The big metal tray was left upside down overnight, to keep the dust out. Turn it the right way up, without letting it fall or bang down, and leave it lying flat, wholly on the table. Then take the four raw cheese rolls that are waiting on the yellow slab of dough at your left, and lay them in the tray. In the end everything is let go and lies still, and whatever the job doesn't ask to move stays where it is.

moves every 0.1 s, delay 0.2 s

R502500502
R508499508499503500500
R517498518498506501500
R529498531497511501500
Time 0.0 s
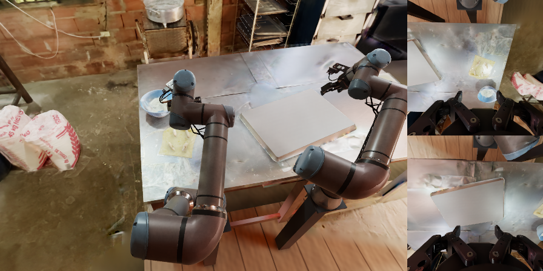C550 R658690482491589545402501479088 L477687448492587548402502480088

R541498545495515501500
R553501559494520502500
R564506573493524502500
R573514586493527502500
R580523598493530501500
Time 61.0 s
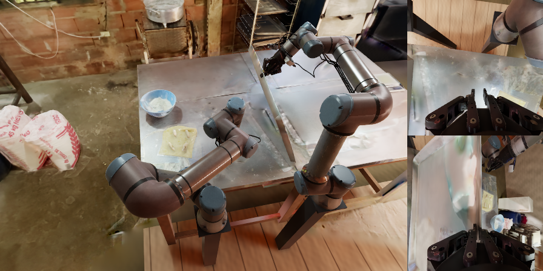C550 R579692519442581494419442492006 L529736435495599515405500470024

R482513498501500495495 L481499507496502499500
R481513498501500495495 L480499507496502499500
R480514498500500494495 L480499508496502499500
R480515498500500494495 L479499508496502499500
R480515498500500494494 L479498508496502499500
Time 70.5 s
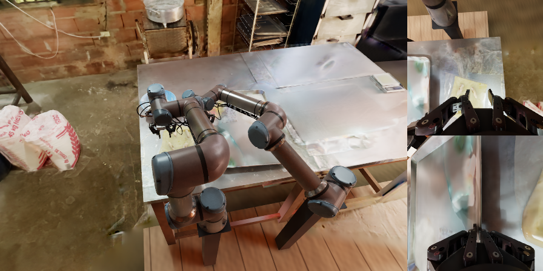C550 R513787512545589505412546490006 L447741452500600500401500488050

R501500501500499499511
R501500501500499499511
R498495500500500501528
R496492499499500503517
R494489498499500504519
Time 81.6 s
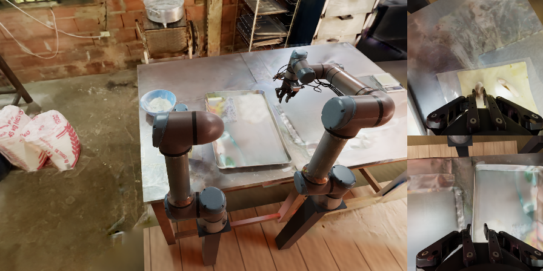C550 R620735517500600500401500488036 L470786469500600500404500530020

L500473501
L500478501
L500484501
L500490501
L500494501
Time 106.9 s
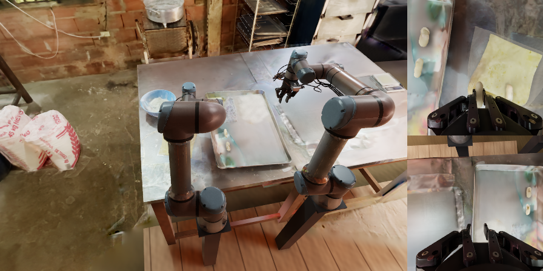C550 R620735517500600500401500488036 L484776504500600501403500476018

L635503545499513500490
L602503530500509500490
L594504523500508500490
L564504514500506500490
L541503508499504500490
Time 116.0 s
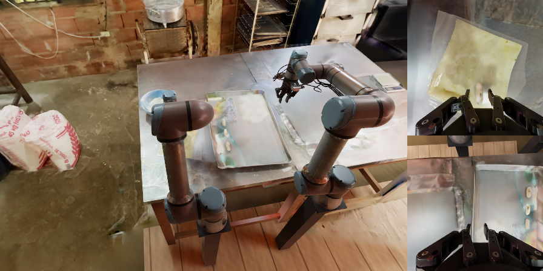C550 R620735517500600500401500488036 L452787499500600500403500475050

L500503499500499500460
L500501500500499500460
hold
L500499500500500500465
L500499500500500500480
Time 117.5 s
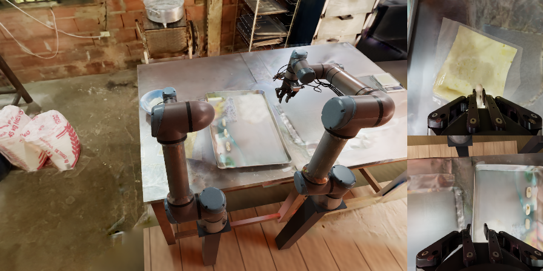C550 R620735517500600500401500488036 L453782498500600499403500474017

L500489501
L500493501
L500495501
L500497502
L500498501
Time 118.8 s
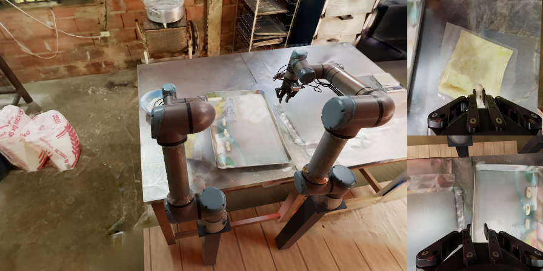C550 R620735517500600500401500488036 L453776499500600500403500475017

L595500586500507500490
L627501597500509500490
L598502569499506500490
L627503576499508500490
L598504554499506500490
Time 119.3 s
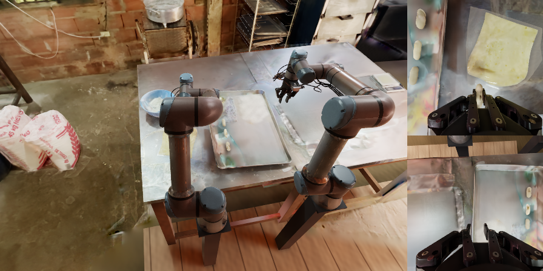C550 R620735517500600500401500488036 L479775524500600500402500482017

L622505557499507500490
L593505540500505500490
L603506538500506500490
L588506529500505500490
L566505520499503500490
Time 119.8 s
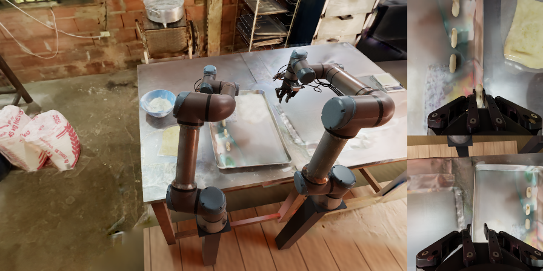C550 R620735517500600500401500488036 L511775542500600500401500489017

L543504511
L524504505
L512503502
L505503501
L502503500
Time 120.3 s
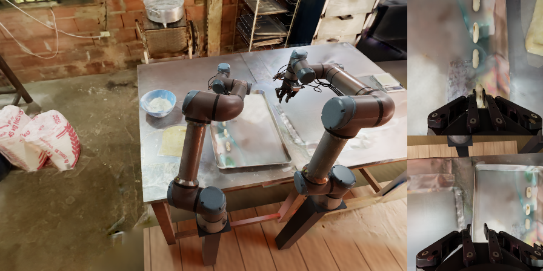C550 R620735517500600500401500488036 L530776548500600500400500492017

L501503500
L500502499
hold
hold
L499506500
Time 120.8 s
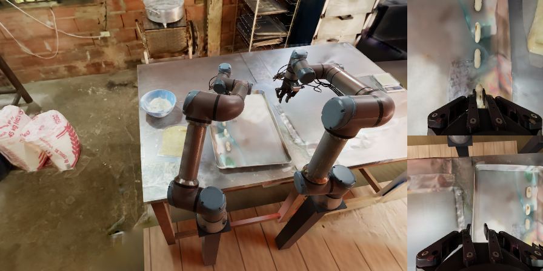C550 R620735517500600500401500488036 L531777548500600499400500492017

L499512500
L499518500
L499522500
L499524500
L499524500
L499525500
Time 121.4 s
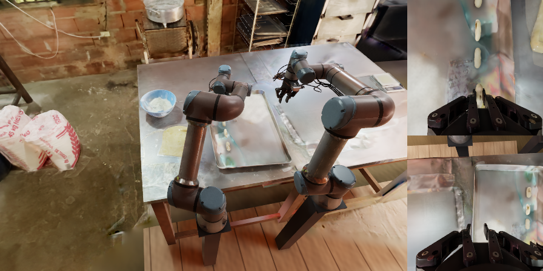C550 R620735517500600500401500488036 L531780548500600499400500492017

L499524500
L499519500
L499513499
L499508499
L499504500
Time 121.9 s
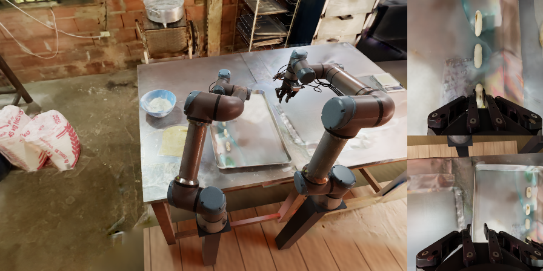C550 R620735517500600500401500488036 L531787548500600499400500492017

L499502500501500500533
L499502500501500500533
L499501500501500500533
L499500500500500500533
L499493500500500500522
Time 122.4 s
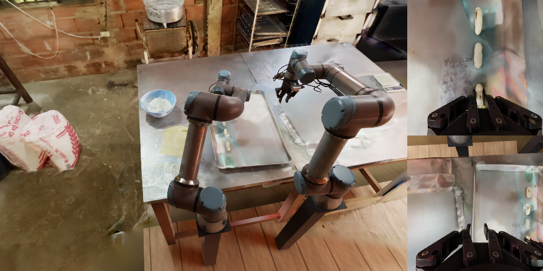C550 R620735517500600500401500488036 L531789548500600500400500492023

L500486500500500500508
L500480500
L500475502
L500473502
L500472502
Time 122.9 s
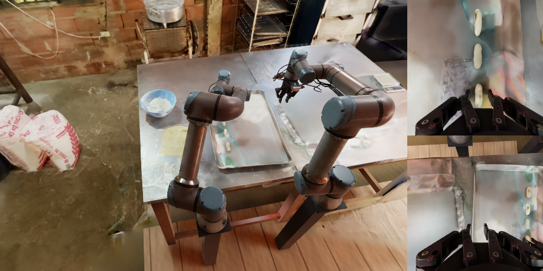C550 R620735517500600500401500488036 L531788548500600499400500492050

L500472501
L500472501
L500477501
L500482501
L500488501
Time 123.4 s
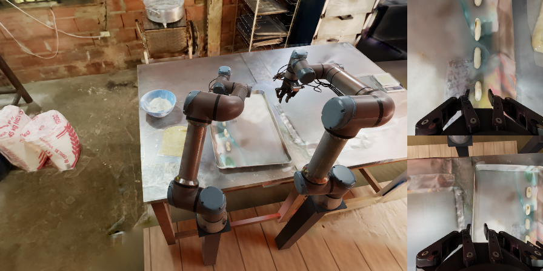C550 R620735517500600500401500488036 L531781548500600500400500492050

L500492501
L500494501
L500495501
L500496501
L500497501
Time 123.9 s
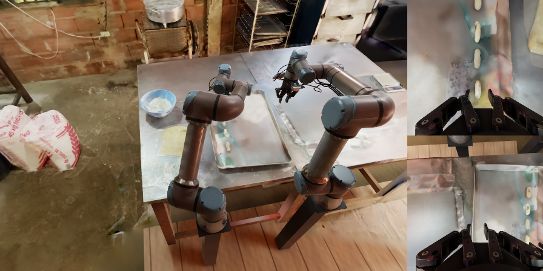C550 R620735517500600500401500488036 L531778548500600500400500492050

hold
hold
hold
hold
hold
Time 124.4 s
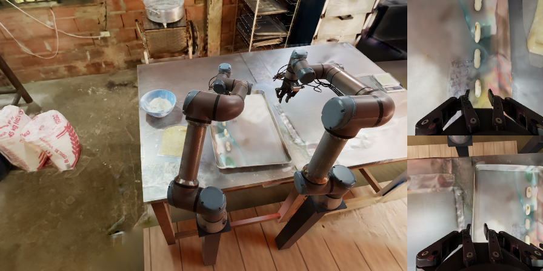C550 R620735517500600500401500488036 L531776548500600500400500492050

L493476495
L478420482
L463367464
L466378467
L474407472
L477421472
L485448480
L489464486
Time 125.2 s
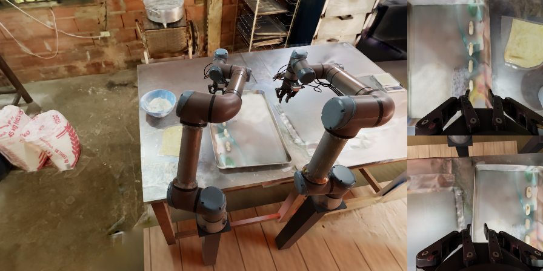C550 R620735517500600500401500488036 L523748541500600500400500492050

L494479492
L497490496
L499496498
hold
L501503501
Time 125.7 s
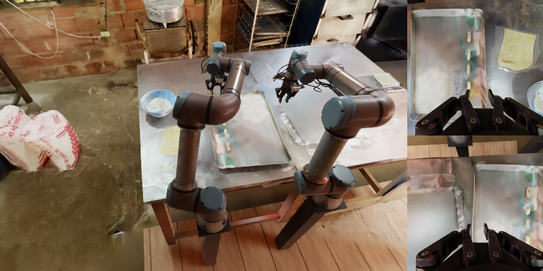C550 R620735517500600500401500488036 L520736537500600500400500492050

L501504502
L501505502
L501505502
L501505501
L501504500
L500503499
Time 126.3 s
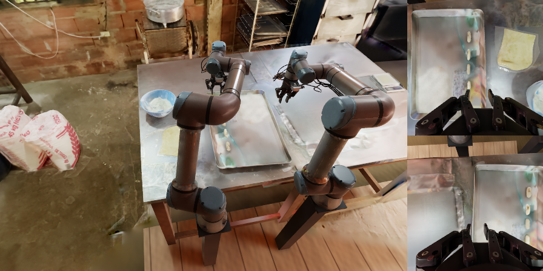C550 R620735517500600500401500488036 L519736537500600500400500492050

L500501499
hold
hold
hold
hold
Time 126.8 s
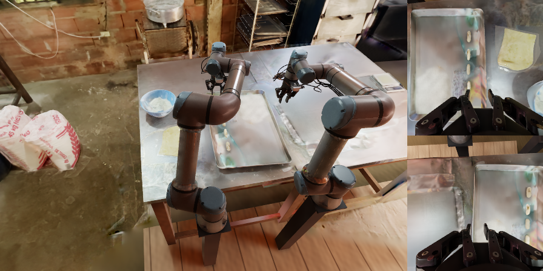C550 R620735517500600500401500488036 L520737537500600500400500492050

hold
hold
hold
hold
hold
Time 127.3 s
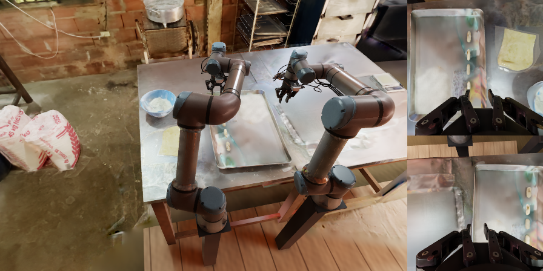C550 R620735517500600500401500488036 L520737537500600500400500492050

hold
hold
hold
hold
hold
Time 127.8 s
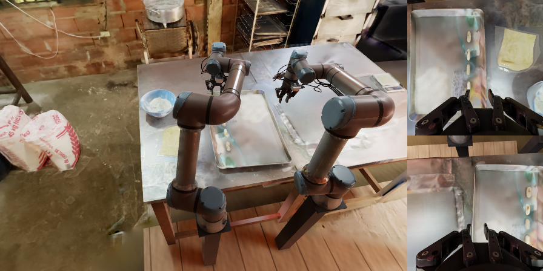C550 R620735517500600500401500488036 L519737537500600500400500492050

done
